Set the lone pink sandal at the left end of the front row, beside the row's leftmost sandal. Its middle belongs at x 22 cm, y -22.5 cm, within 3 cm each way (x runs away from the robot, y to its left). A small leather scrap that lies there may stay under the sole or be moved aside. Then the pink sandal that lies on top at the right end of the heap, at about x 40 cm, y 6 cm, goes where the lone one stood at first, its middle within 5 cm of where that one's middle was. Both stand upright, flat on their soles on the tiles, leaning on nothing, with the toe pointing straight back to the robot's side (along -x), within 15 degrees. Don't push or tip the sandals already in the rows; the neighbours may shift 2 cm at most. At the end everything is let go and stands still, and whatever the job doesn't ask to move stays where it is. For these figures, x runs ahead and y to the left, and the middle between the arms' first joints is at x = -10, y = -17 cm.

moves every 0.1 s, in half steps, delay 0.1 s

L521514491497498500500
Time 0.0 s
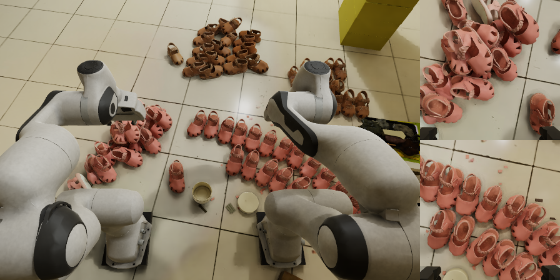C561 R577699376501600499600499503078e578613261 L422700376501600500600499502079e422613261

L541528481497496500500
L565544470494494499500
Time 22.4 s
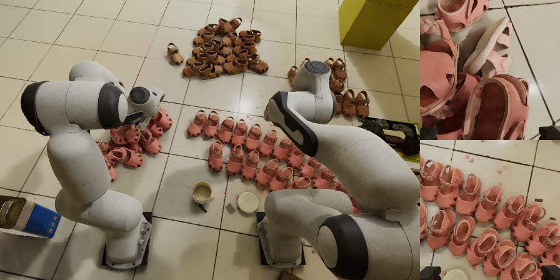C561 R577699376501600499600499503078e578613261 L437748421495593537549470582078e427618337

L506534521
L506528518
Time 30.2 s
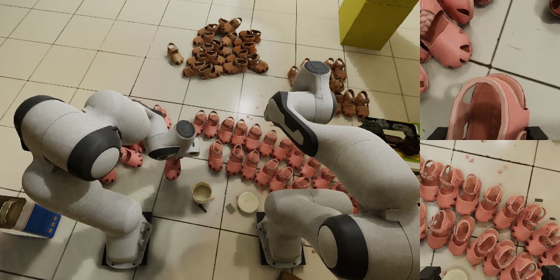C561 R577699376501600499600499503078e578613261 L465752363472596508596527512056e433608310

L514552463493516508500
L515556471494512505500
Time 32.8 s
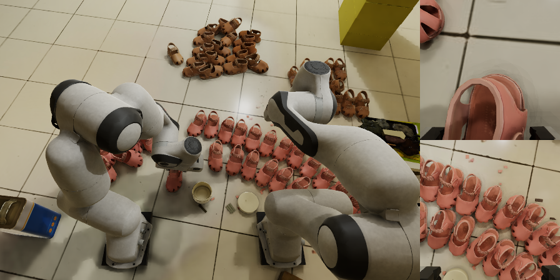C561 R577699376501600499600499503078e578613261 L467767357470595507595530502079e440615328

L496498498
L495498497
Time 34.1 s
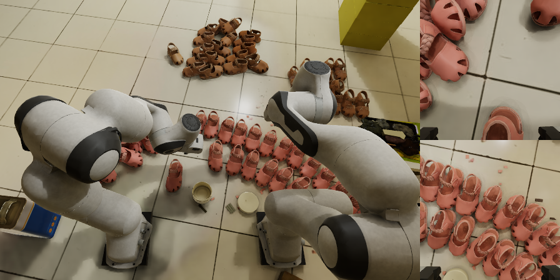C561 R577699376501600499600499503078e578613261 L467746370471595509596529503078e433608309

L483492485495502504500
L485492487495502504500
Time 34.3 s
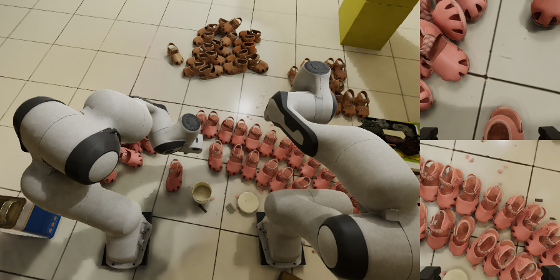C561 R577699376501600499600499503078e578613261 L466746370470595508595530503078e433608309

L487490490
L489490493
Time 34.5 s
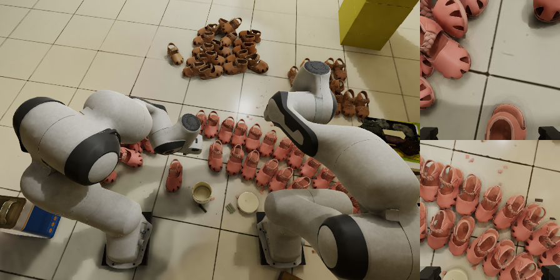C561 R577699376501600499600499503078e578613261 L465746369470595507595530502078e433608308

L493492498
L497494500
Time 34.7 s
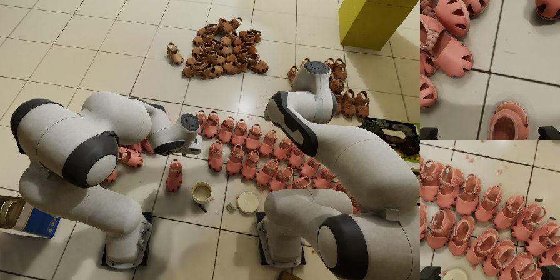C561 R577699376501600499600499503078e578613261 L465745368469595507595531502078e432607307

hold
hold
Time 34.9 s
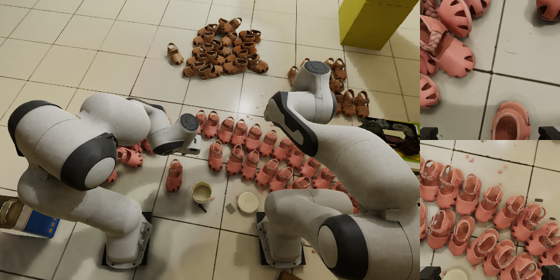C561 R577699376501600499600499503078e578613261 L464745368469595507595531502078e432607306

hold
hold
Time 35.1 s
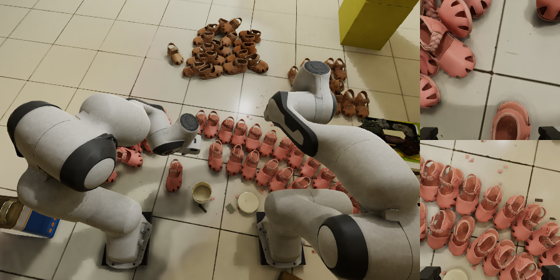C561 R577699376501600499600499503078e578613261 L464745368469595507595531502078e432607306

hold
hold
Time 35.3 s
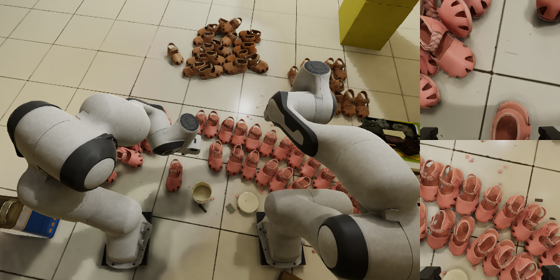C561 R577699376501600499600499503078e578613261 L464745368469595507595531502078e432607306

hold
hold
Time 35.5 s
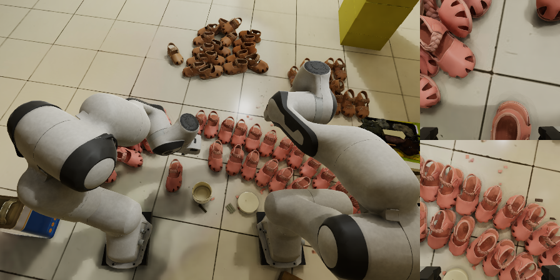C561 R577699376501600499600499503078e578613261 L464745368469595507595531502078e432607306

hold
hold
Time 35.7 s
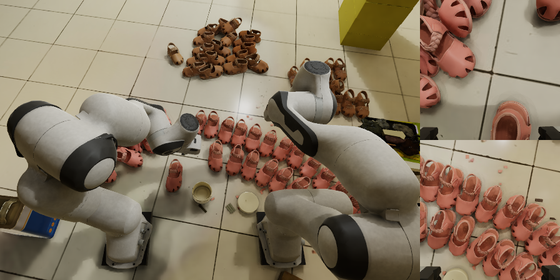C561 R577699376501600499600499503078e578613261 L464745368469595507595531502078e432607306

hold
hold
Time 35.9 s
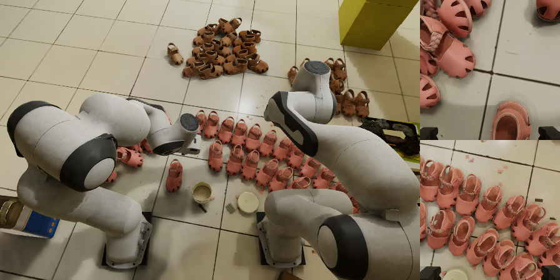C561 R577699376501600499600499503078e578613261 L464745368469595507595531502078e432607306

hold
hold
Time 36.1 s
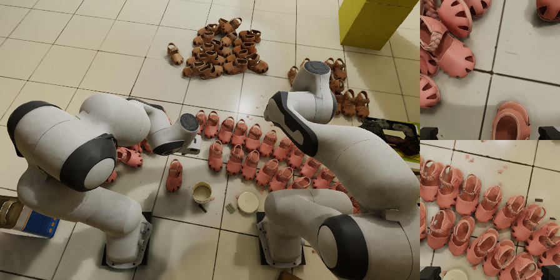C561 R577699376501600499600499503078e578613261 L464745368469595507595531502078e432607306

done
